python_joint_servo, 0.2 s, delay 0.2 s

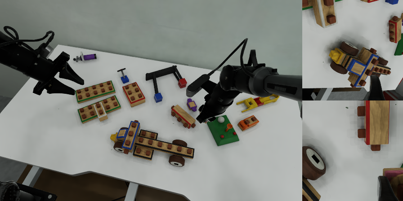R joints 22 119 -72 9 40 -40, 364 -135 112, 9 13 -99, 80 -60 -1, 30. L joints 22 95 -56 -45 64 11, 312 263 226, 19 -62 -76, 47 -63 62, 38. Camera 21 -22 643, 56 12 -82, 21 -98 0
right.servo_j([0.388, 2.080, -1.265, 0.152, 0.701, -0.692])
right.gripper.move(0.030)
left.servo_j([0.382, 1.661, -0.975, -0.792, 1.125, 0.197])
left.gripper.move(0.038)

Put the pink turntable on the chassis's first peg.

right.servo_j([0.456, 1.976, -1.112, 0.201, 0.662, -0.909])
right.gripper.move(0.000)
left.gripper.move(0.037)
